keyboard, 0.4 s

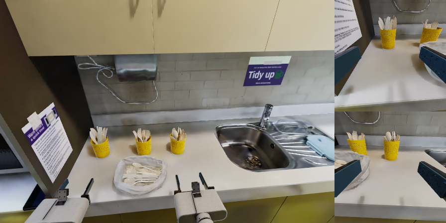R 92 582 445, -12 18 98, 99 1 12, 94. L -364 579 418, -4 16 99, 100 1 4, 94. Base. Head 0 30. Camera 699, 0 50 87, 100 0 0

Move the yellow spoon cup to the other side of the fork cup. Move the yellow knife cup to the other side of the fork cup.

B 19 1 0.0
